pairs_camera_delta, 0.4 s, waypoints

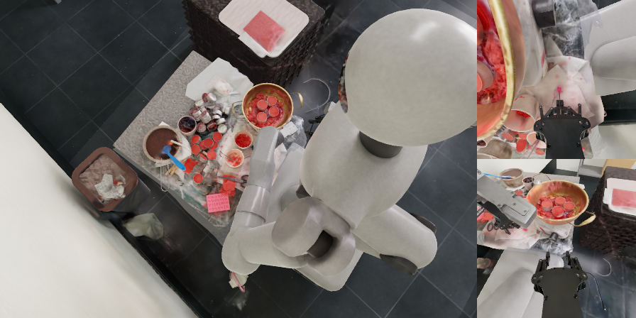R 273 -118 1246, -74 -11 66, 35 -91 24, 42. L 77 -8 1277, -6 17 98, 65 76 -9, 1. Camera 1243, 1 -25 -97

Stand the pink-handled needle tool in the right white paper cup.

L: position x=+1 y=-7 z=-41 rotation rx=+0.5 ry=-1.1 rz=+2.4 grip=-1
